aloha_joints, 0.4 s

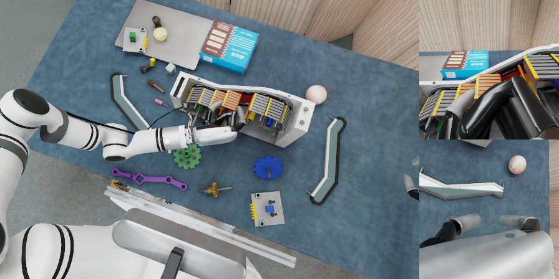R joints 17 -60 -11 -92 -78 92 4, 349 -408 218, 44 40 -80, 88 -1 47, 24, tips 3 99 121, -8 122 145, -14 81 85, -30 80 74, -46 82 66. L joints -42 -104 -3 -71 113 64 -256, 389 23 145, 93 -4 -35, -5 -100 -1, 38, tips 9 93 127, 27 126 146, 22 86 74, 40 82 70, 57 84 62. Camera 138 -5 751, 24 8 -97, 33 -94 1
[-0.727, -1.813, -0.061, -1.239, 1.980, 1.111, -4.474, 0.40, 0.009, 0.093, 0.127, 0.027, 0.126, 0.146, 0.022, 0.086, 0.074, 0.040, 0.082, 0.070, 0.057, 0.084, 0.062, 0.291, -1.042, -0.188, -1.611, -1.365, 1.605, 0.062, 0.25, 0.003, 0.099, 0.121, -0.008, 0.122, 0.145, -0.014, 0.081, 0.085, -0.030, 0.080, 0.074, -0.046, 0.082, 0.066]

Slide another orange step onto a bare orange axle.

[-0.725, -1.809, -0.061, -1.245, 1.977, 1.108, -4.467, 0.56, 0.009, 0.091, 0.129, 0.027, 0.130, 0.147, 0.022, 0.086, 0.074, 0.040, 0.082, 0.070, 0.057, 0.084, 0.062, 0.291, -1.042, -0.188, -1.611, -1.365, 1.605, 0.062, 0.30, 0.003, 0.099, 0.120, -0.008, 0.122, 0.145, -0.014, 0.081, 0.085, -0.030, 0.080, 0.074, -0.046, 0.082, 0.067]
